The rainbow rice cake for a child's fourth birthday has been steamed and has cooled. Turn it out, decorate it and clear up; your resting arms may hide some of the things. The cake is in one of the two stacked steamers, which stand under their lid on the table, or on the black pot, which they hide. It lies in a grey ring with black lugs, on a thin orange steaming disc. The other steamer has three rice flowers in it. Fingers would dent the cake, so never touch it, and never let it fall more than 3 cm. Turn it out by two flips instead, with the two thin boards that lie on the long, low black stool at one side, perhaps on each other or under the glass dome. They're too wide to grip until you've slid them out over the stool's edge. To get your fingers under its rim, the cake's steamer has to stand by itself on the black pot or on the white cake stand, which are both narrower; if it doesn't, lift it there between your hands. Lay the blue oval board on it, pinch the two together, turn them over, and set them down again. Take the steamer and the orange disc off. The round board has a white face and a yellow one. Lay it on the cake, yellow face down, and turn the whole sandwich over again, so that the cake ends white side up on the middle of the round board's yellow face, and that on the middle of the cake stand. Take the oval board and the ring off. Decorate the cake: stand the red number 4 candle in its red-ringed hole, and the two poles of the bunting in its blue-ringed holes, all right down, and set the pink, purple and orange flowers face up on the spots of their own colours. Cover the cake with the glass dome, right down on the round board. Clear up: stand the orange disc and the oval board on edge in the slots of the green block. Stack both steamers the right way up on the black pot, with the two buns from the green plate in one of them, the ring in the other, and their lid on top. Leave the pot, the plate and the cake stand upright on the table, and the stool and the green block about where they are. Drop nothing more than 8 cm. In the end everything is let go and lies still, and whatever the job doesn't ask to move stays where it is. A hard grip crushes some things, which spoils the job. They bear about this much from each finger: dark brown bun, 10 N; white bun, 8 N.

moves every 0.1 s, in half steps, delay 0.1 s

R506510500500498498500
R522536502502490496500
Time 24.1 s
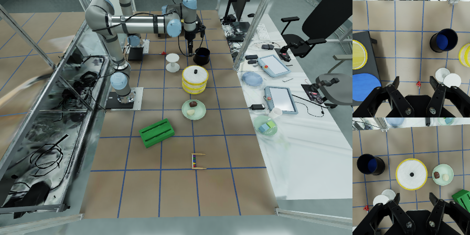C561 R522668479510599499496499400088 L518670610503600502505502400088

R544572502502482492500
R562610504504472488500
R574642504504464484500
R576660504504458480500
R568662502504456480500
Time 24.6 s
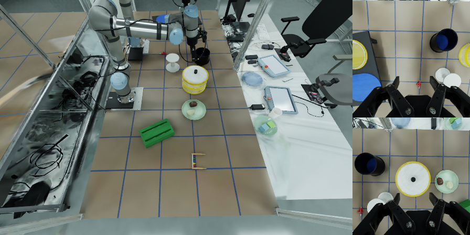C561 R529680479515599501507500400088 L518670610503600502505502400088

R554646500502460480500
R538614500502468484500
R522576500500478490500
R512544500500488494500
R506524500500494496500
